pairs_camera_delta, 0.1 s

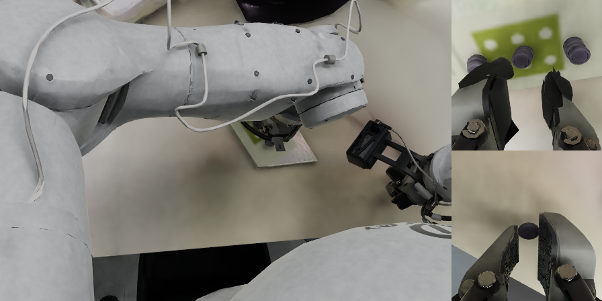R 281 58 890, -19 14 97, 60 -77 23, 13. L 55 -47 839, -21 14 97, 37 93 -6, 18. Camera 842, 20 -14 -97

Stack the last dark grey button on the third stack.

R: position x=-8 y=-10 z=-24 rotation rx=+1.2 ry=-1.0 rz=-3.2 grip=-3 | L: position x=+5 y=-10 z=-35 rotation rx=+1.9 ry=+0.5 rz=-4.2 grip=+40
